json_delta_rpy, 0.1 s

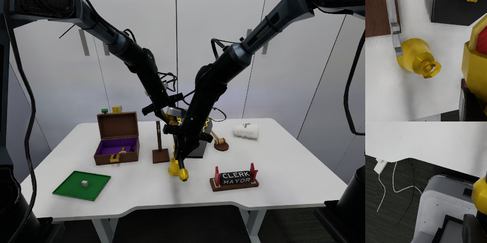R 208 19 184, -12 36 -92, 20 -90 -38, 14. L 357 43 218, 9 -36 -93, 5 -93 36, 24. Camera -175 34 505, 87 -5 -48, -6 -100 0

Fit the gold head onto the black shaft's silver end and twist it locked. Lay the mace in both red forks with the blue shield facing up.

{"right": {"rotation": {"roll": 0.0, "pitch": 0.0, "yaw": 0.1}, "grip": 0.00}, "left": {"position": {"x": -3.6, "y": -0.7, "z": -0.5}, "grip": 0.00}}
